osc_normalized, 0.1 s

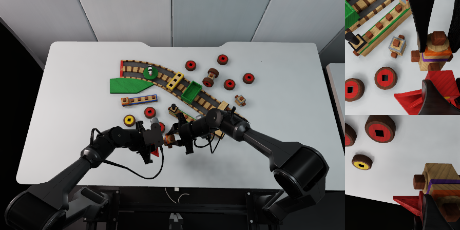R 224 47 141, -7 63 -77, -96 -26 -13, 31. L 208 104 153, 25 -48 -84, -95 -28 -12, 26. Camera -5 37 954, 37 1 -93, 2 -100 0

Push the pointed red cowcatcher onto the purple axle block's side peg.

[-0.004, -0.001, 0.000, 0.000, 0.007, 0.006, 0.69, 0.000, 0.000, 0.000, 0.000, 0.000, 0.000, 0.82]
